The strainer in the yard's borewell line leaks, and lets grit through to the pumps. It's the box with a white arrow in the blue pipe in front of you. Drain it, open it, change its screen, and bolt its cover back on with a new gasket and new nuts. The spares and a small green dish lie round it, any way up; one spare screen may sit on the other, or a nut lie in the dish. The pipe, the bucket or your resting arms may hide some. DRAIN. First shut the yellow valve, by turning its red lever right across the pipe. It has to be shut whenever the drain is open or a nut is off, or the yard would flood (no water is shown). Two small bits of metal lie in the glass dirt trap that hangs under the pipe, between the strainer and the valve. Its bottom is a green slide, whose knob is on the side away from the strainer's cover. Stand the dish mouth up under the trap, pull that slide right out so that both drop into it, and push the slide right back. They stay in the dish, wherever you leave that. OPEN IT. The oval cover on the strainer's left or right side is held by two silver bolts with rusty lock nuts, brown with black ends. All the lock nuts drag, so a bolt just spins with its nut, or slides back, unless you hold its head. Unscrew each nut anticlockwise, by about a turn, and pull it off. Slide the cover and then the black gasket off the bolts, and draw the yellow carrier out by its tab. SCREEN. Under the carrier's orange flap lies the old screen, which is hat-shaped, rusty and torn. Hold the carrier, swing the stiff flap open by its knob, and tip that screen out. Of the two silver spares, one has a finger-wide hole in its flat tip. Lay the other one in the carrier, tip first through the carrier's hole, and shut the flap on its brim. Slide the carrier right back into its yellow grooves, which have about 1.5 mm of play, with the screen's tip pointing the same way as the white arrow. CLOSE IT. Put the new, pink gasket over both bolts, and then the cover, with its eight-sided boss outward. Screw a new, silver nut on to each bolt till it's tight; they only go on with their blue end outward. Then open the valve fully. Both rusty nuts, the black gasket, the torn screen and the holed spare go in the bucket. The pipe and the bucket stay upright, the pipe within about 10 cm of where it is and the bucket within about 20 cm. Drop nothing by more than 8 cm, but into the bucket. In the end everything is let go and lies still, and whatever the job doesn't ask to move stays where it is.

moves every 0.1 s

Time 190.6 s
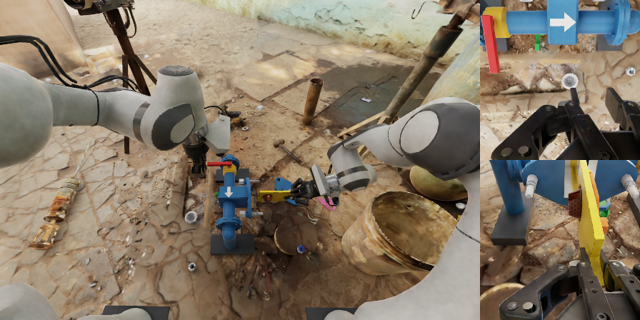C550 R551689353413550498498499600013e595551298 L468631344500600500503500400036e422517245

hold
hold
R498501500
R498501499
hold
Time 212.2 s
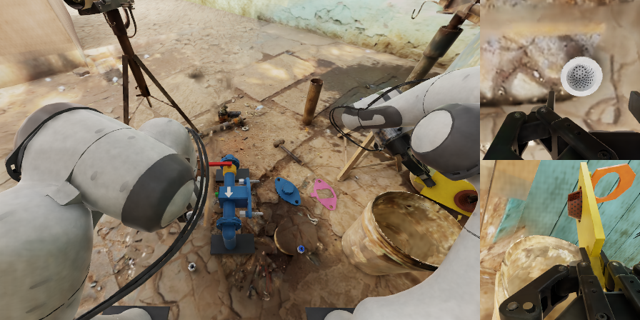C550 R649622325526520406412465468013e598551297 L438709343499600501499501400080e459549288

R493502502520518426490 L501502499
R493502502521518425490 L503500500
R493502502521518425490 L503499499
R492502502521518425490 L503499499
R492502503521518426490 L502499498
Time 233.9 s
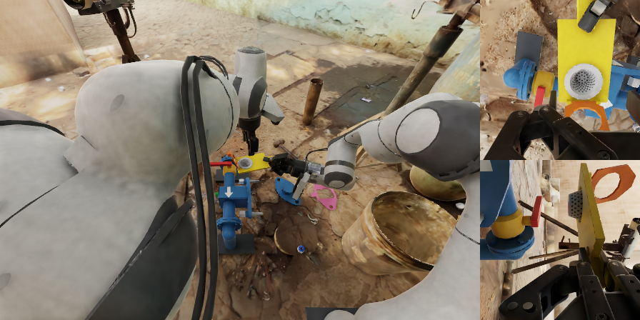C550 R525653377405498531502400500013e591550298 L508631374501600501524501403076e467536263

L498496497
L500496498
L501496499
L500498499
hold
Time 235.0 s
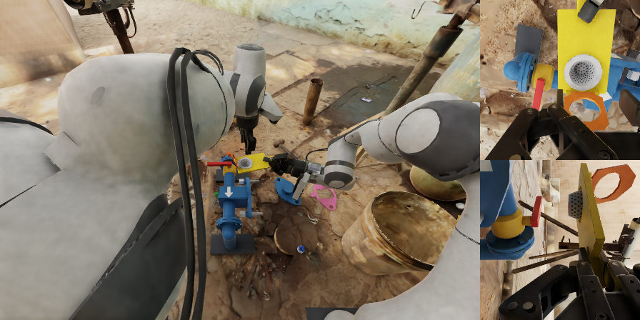C550 R525653377405498531502400500013e591550298 L506630373499600501524501403063e465535263

L456488486500500497463
L454492483500500497472
L455497483501501497482
L458507483501502496492
L460516484501503496500
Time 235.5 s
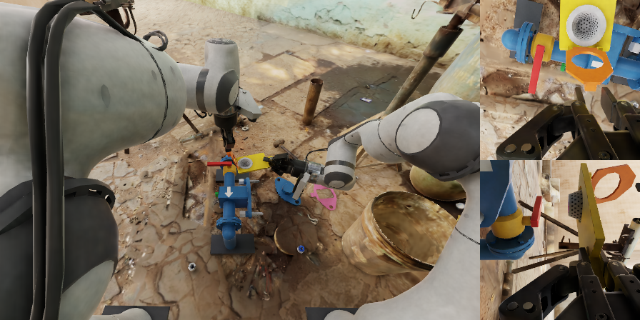C550 R525653377405498531502400500013e591550298 L487626368499600500527500404025e454527259

L463520486502503496500
L479523491504503490500e467486496
L495524496506502483500
L510522500507502477500
L518519502507501474500
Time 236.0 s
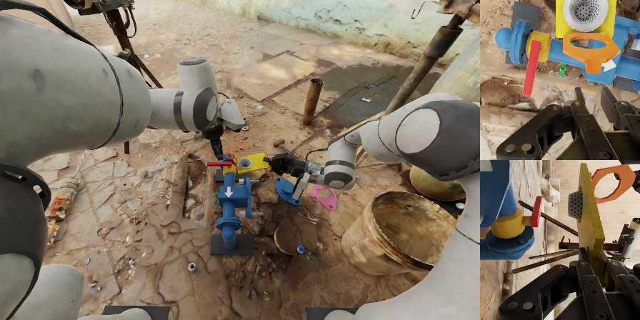C550 R525653377405498531502400500013e591550298 L481634366509600503526500403025e445523258

L518509504506501481500
L515500506504501490500
L520492509503500497500
L526488512502500500500
L531489515501499503500
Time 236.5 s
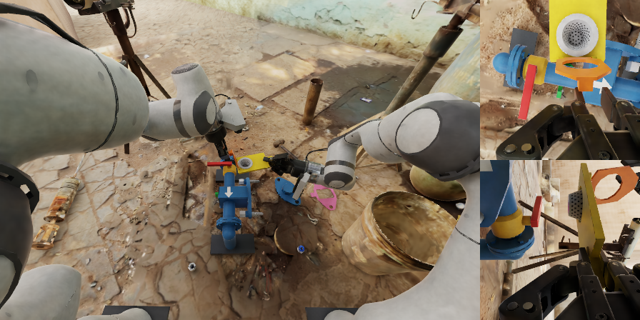C550 R525653377405498531502400500013e591550298 L489634366522597505524499403025e444523258

L534492516500499505500
L535499518500499507500
L535505519500499509500
L534512520500499509500
L533517520500499509500
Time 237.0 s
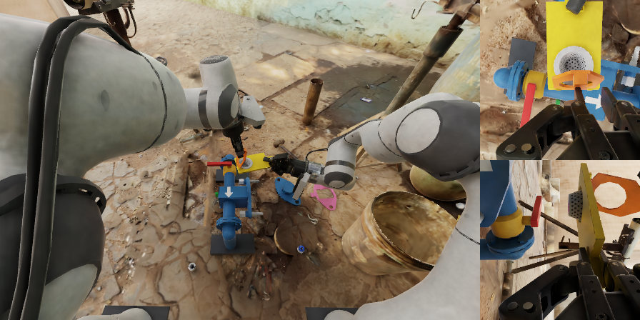C550 R525653377405498531502400500013e591550298 L501633368516599503523499403025e454527260

L531523520500498509500
L529528520499498508500
L525533519499498507500e538534521
L521537519499498507500e535535521
L515536517499498506500
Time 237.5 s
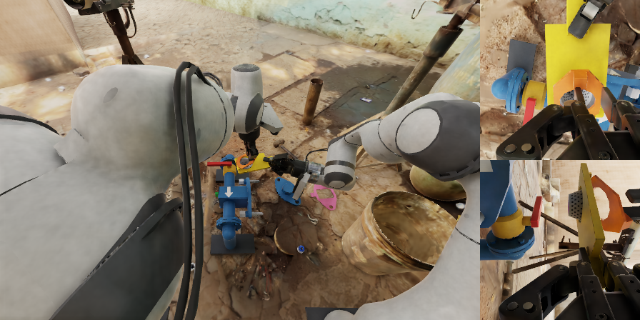C550 R525653377405498531502400500013e591550298 L510640370507600502524500403025e465535263

L510533515499499505500
L507528513499499504500
L505524512
L504517511
L504512510
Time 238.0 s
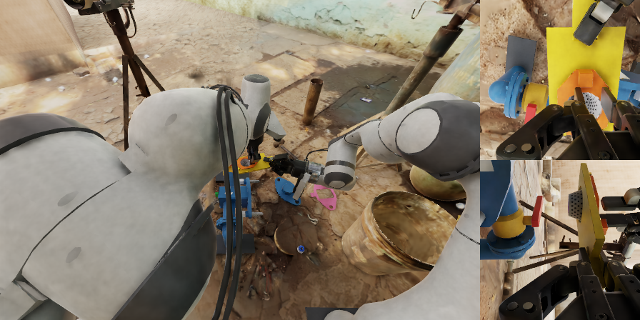C550 R525653377405498531502400500013e591550298 L512648372500600501523501403025e471541267

L505509508
L505507508
L503505506500499499516
L501504505500499500516
L500502502500500500514
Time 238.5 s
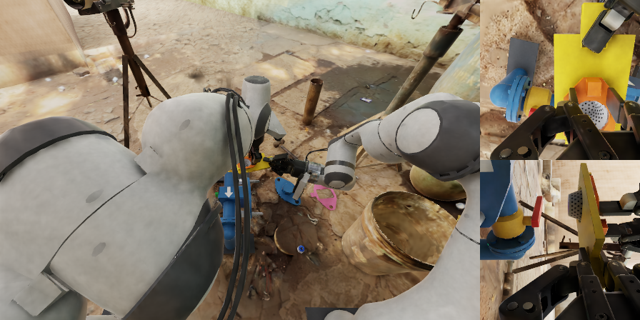C550 R525653377405498531502400500013e591550298 L513650374501600501525501403040e472543268

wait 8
L499494499
L499488499
L499472498
L499456498
L499442498
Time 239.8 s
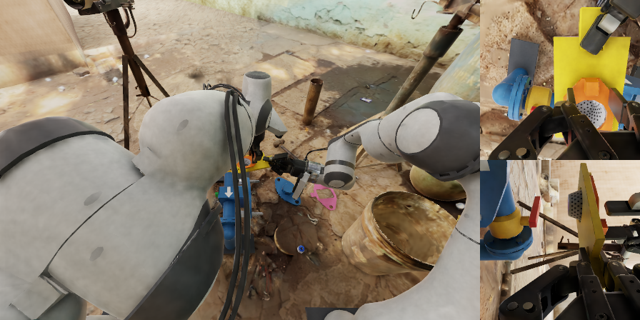C550 R525652378405498531502400500013e591550298 L514645374502600501525500403042e472542267

R501502499 L497433498
R501502499 L495448498
R501502499 L494465497
R501502499 L494482497
R501502499 L494492498500498503500
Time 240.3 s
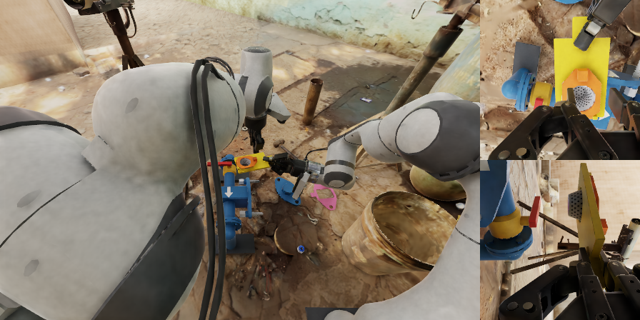C550 R525652378405498531502400500013e591550298 L514632374504600500523499403042e468538266

R501502499 L494494498501498503500
R501502499 L494494499501498503500
R501502499 L496493499
R501502499 L497494499
R501502500 L498494499
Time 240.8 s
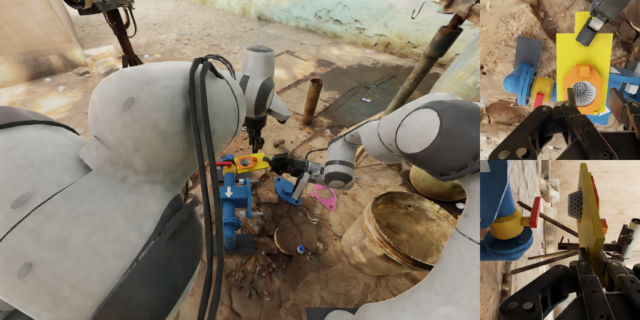C550 R525652377405498531502400500013e591550298 L513631374501600501525501403042e468538265

L499496499
R501501501 L499499499
hold
L499502499
L499502499
L499502500
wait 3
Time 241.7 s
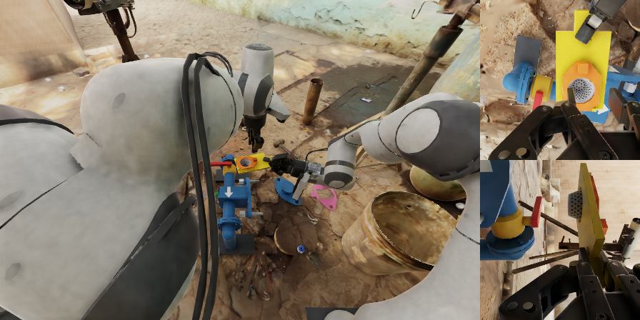C550 R525653377405498531502400500013e591549298 L513630374501600501525500403042e467537265

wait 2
R505500496492501499490
R510501492484502498490
R514500488478502497490
R517498484474502497490
R518496482473502496490
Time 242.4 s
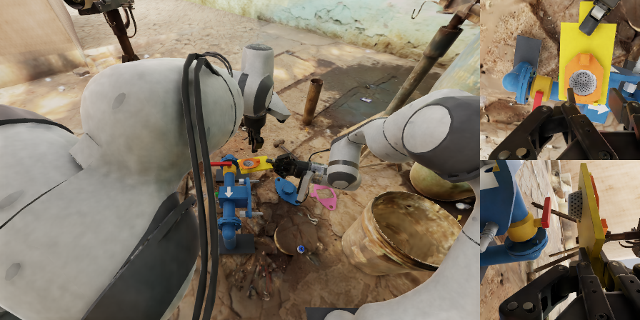C550 R528655376406506533500402517013e591546296 L513630374501600501525500403042e467537265

R517496479472502496490
R516497478472502496490
R516498478472502496490
R515498478471501496490
R515499478471501496490
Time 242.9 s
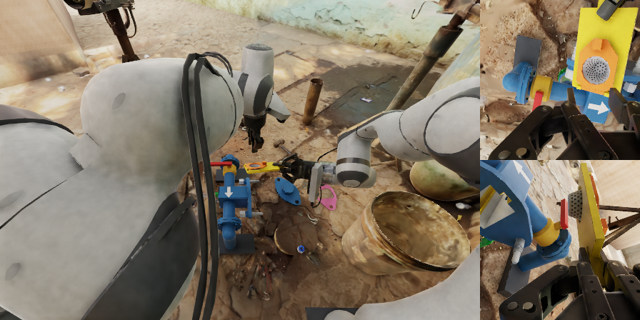C550 R536655370408523532497415553013e589538288 L513630374501600501525500403042e467537265

R515499479471502496490
R514499479472502496490
R514500479472502496490
R514500480471502496490
R514500480471502496490
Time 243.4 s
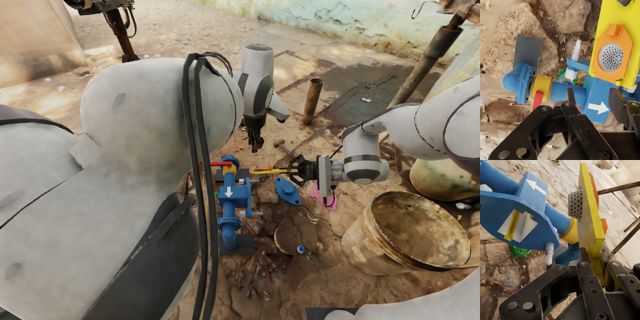C550 R542655364410536525497438579013e588533282 L513630374501600501525500403042e467537265

R514500481471502496490
R512500482474501496490 L497500486501501500494
R510500484477501496490 L494500471501503500494
R509501486480501496490 L491500456501504501495
R506501489485501497490 L492498458500503500500
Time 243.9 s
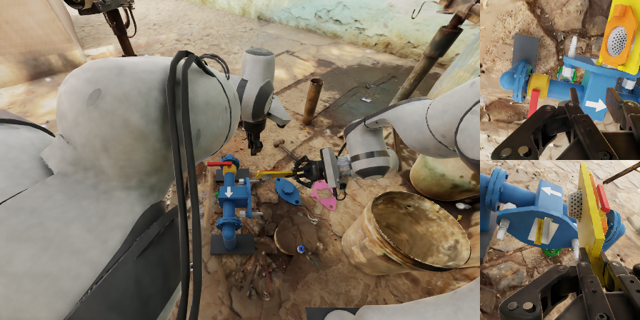C550 R547656360412545516497462592013e587530279 L512631370500600502522502403036e465535262

R506501490485501497490 L490498454500502500500
R507501489484500497490 L487498452500502500500
R508501488482500497490 L485499447500502500500
R506500491486500498490 L489499455
R506500492485500498490 L491509458500501499500
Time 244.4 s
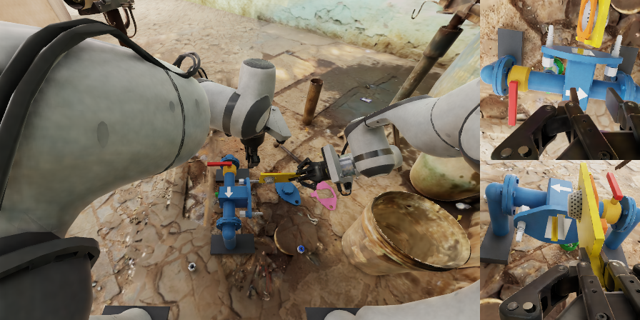C550 R550657356414550509499480598013e587530278 L509631354498600503516503401036e455526253

R506501492484500499490 L490519461500502499500
R507501491482500499490 L489528461501502500500
R505500493486499500490 L491523469
R502505495490499501490 L493527474501501500500
R499511496493498501490 L494531479501501500500
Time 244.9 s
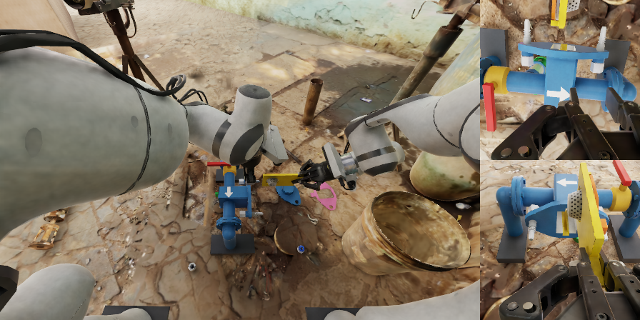C550 R553658354416554504501494600013e587530278 L506641343498600504512504401036e449522251

R498516497494498501490 L493537481501501500500
R498516497495497501490 L495531485
R498522499496498501490 L496534487501502500500
R498527501497498501490 L498538489501502500500e517508502
R497533502497498501490 L498544489501502501500
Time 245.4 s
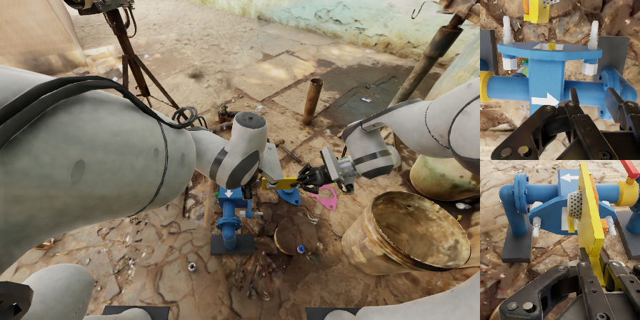C550 R552663352415553502501498600013e588532281 L505653336498600505508505400036e451523250

R498530503 L497537493
R497534505 L496539494501501501500
R496538506 L497540495501502501500
R495539507 L497542494
R494537507 L496538495501501501500
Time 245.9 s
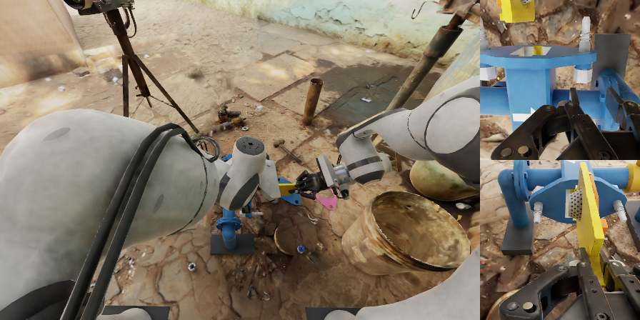C550 R552674351416554500500500600013e589538288 L504667331497600506503506400036e458527251

R494534507 L497527499
R494531508 L498515502
R494527508 L499507504
R494524508 L500502505
R493521507 L500502505
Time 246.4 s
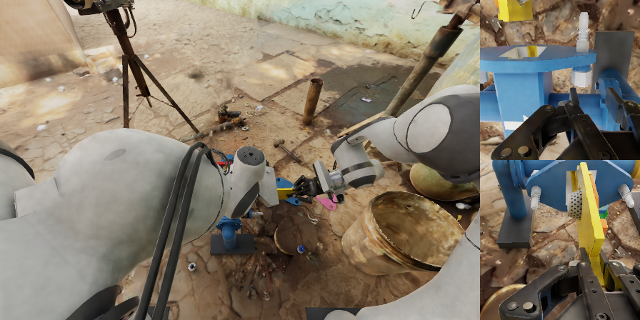C550 R552682351416554500500500600013e590543294 L503672330496600507502507400036e462529251

R493519506 L500502504
R493517506 L500502503
R494517506 L501502503
R494516506 L501501502
R494514506 L502501502
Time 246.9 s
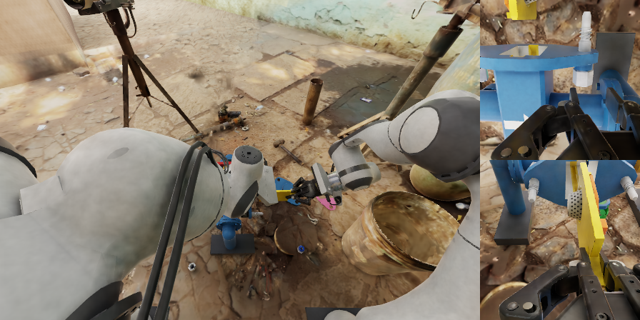C550 R552686352416554500500500600013e590546296 L503672331497600507504507400036e462529252

R494512505 L502500502
R494509505
R494508505
R495507505
R495507505
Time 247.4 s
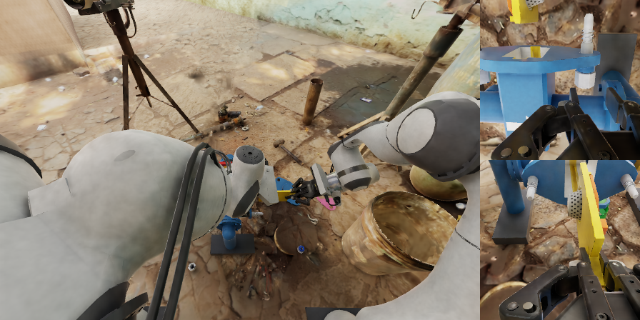C550 R551687352415553500500500600013e591547297 L503672332496600507503507400036e463530252

R495506504
R497505502
R498503501
hold
hold
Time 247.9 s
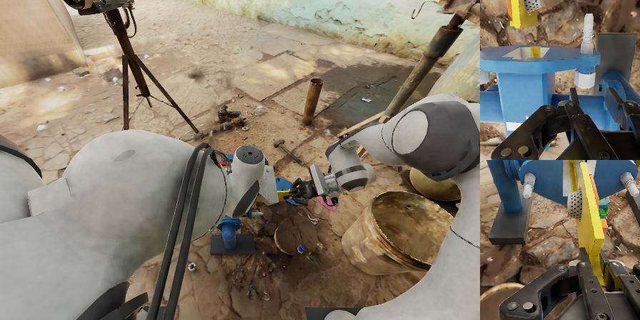C550 R550689353415553500500499600013e591549298 L503672332496600507503507400036e463530252

R501498500
R501498500
R501498499
R501498499
R501498499
R501498499
R501498499
R501498499
R494498499
R489498499
R487499499
R486499498
R486500497
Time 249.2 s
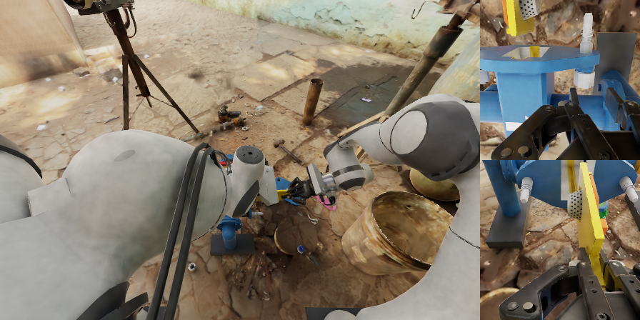C550 R548689354415552500500499600013e590549299 L503672331496600507503507400036e463530252

R487500497500499499490
R489500496
R490499497
R490499497
R491499497
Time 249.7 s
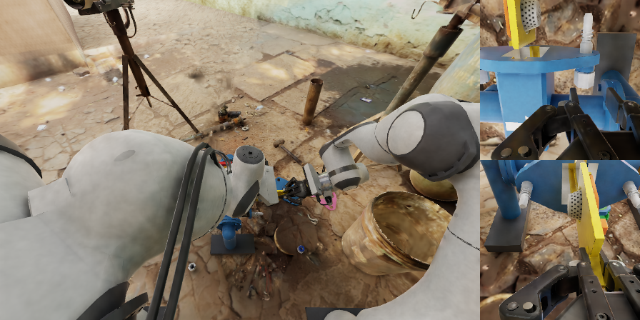C550 R544689354415552499498499600013e588549299 L503672331496600507503507400036e463530252

R494499496
R496499496
R497499496
R498499497
R498498497
R498498497
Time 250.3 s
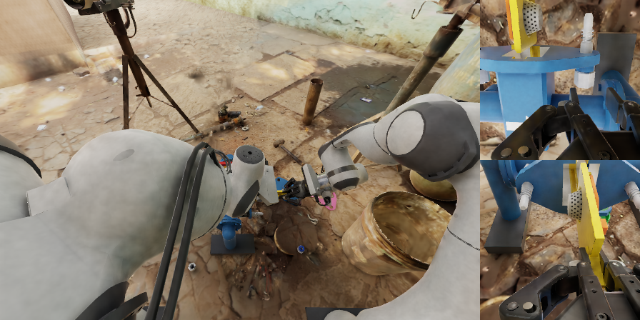C550 R543689353415553499499499600013e588549299 L503672331496600507504507400036e463530252

R498498498
R499498499
hold
hold
hold
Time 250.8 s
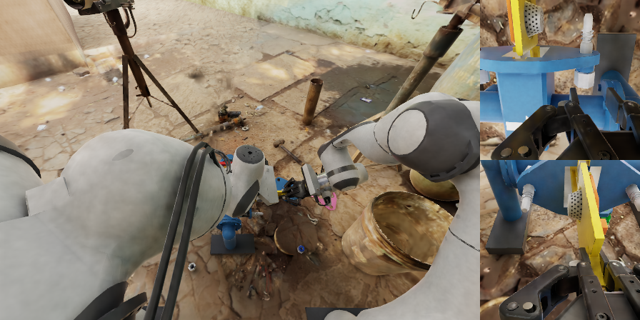C550 R543689353415553499499499600013e588548298 L503672331496600507504507400036e463530252

hold
hold
R500502501
R500504501500501498490
R500504501
R499503500
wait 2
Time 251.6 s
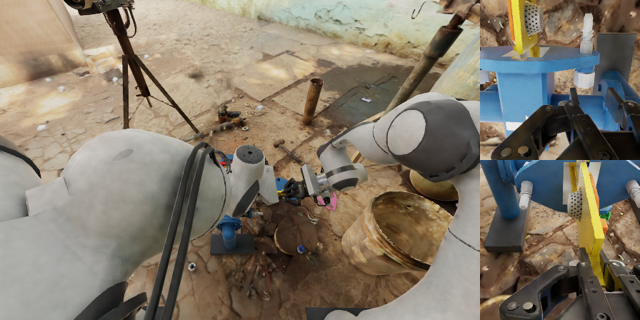C550 R543690353416554500499499600013e587548298 L503672331496600507504507400036e463530252

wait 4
R497499501
R494499501
R492499500
R491499500
R494499500
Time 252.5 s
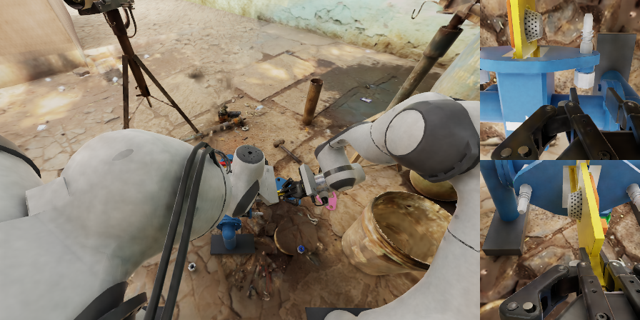C550 R541690353416554500499499600013e586548298 L503672331496600507504507400036e463530252

R497499500
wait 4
R494500499
R487500499
R479501499
R473501499
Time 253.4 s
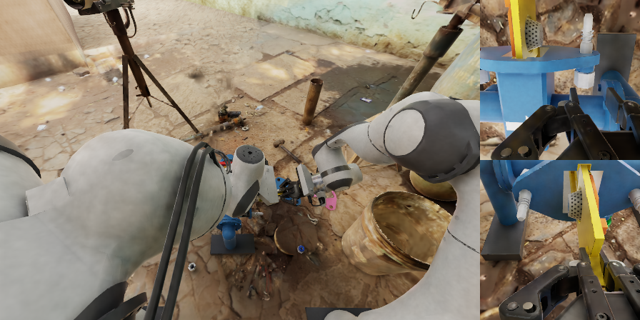C550 R536689353416554501500499600013e585548298 L503672331496600507504507400036e463530252

R470501499
R471501499
R473501499
R474501500
R474501500
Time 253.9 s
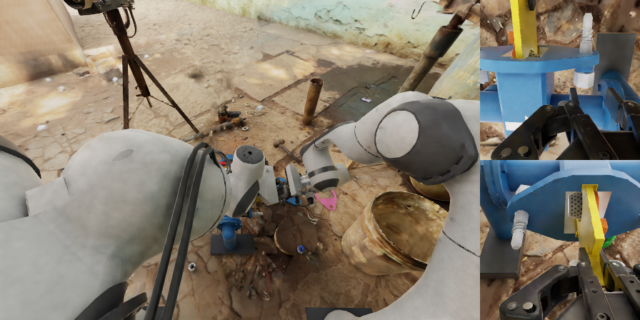C550 R525689352416554500499498600013e581548299 L503672331496600507504507400036e463530252

R474502500
R473502499
R473502499
R474502499
R477503500
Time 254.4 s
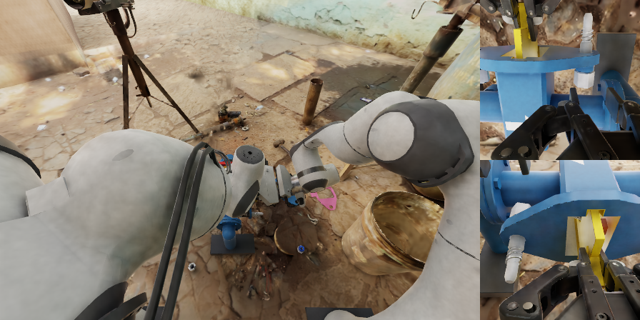C550 R517689352416555501500498600013e577547299 L503672331496600507504507400036e463530252

R480503500
R481503500
R482503500
R482502500
R482502500
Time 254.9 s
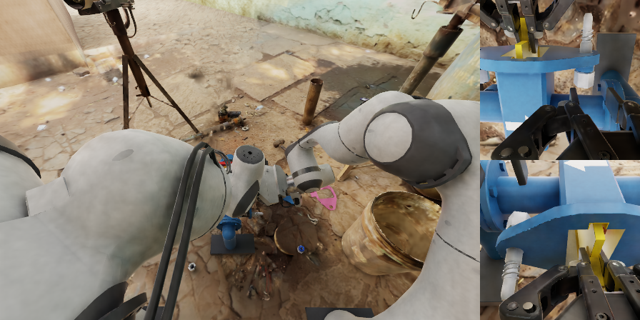C550 R512689352417556501500498600013e575547299 L503672331496600507504507400036e463530252

R481502500
R480502499
R482502499
R484502499
R485502499
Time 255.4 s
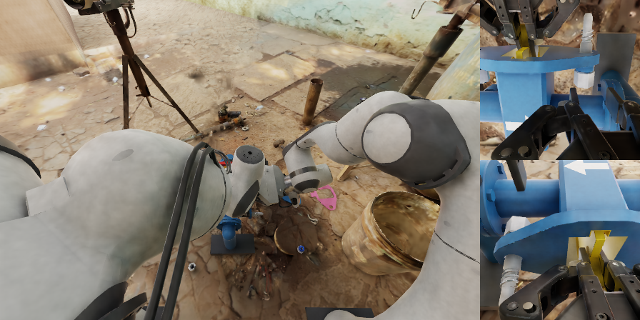C550 R510689352417556502501498600013e574547299 L503672331496600507504507400036e463530252

R486502499
R488502500
R492502500
R496501500
R496501500
R496501500
R496501500
R496501500
R496501500
R496501500
R496501500
R496501500
R496501500
R496501500
R496501500
R496501500
R496501500
R496501500
R496501500
R496501500
R496501500
R496501500
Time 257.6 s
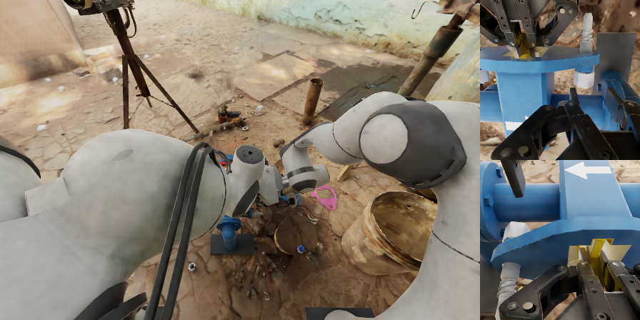C550 R508690352417556501500498600013e574548299 L503672331496600507504507400036e463530252

R496501500499500501514
R496501500499500501514
R496501500499500501513
R497501500499499501512
R500500500500500500500
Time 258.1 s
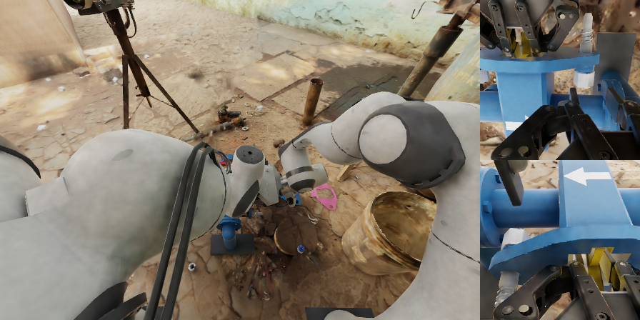C550 R506689352416555501500499600025e573548299 L503672331496600507504507400036e463530252

R500500500
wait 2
R505500500
R510500500
R516500500
R522500501
R527500501
R533500501
R539500501
R545500501
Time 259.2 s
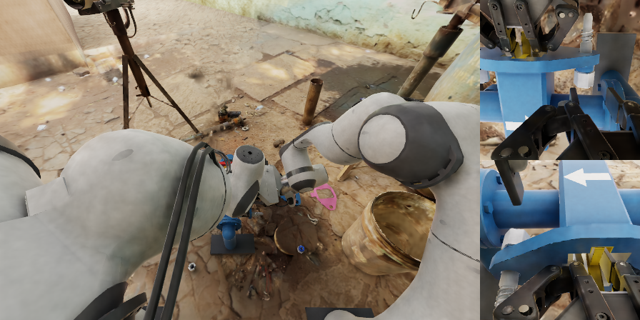C550 R506689352415553500500499600025e574549300 L503672331496600507504507400036e463530252

R555500502
R565500502
R577502503501500496540
R500500500500500500540
R500500500500500500540
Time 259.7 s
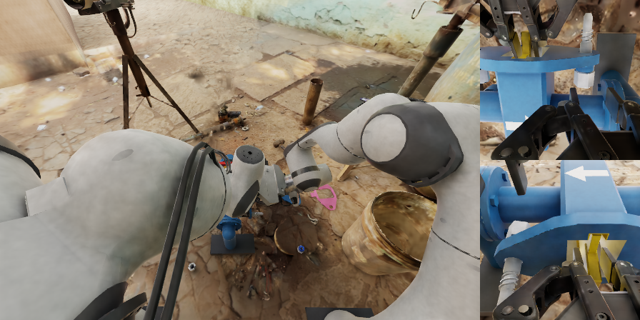C550 R509689352414551498498500600026e576549300 L503672331496600507504507400036e463530252

R500500500500501500540
R500500500500501500540
R505500501500501500496
R511500501
R516500501
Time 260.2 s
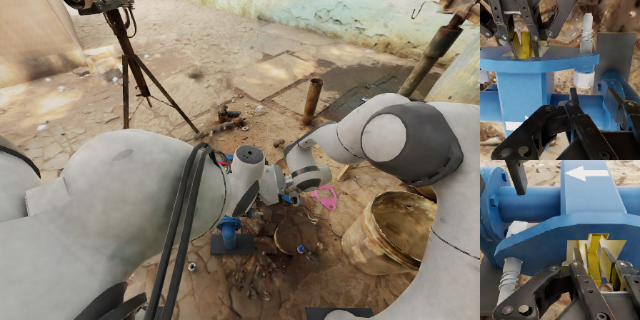C550 R509689352414551498498500600026e576549300 L503672331496600507504507400036e463530252

R522500501
R527500501
R533500501
R538500501
R540501500
R544501499
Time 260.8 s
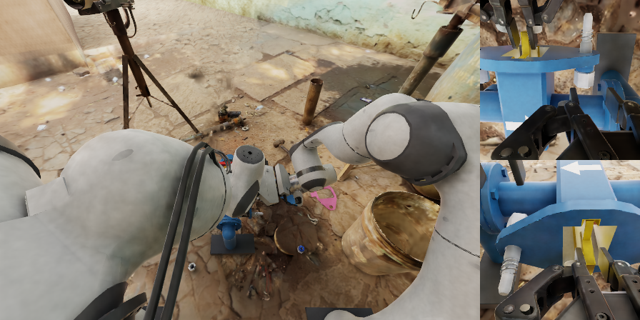C550 R514689353414551499499500600022e578550300 L503672331496600507504507400036e463530252

R548501498
R552501498
R554500498
R558501499500496496540
R562502500500494493540
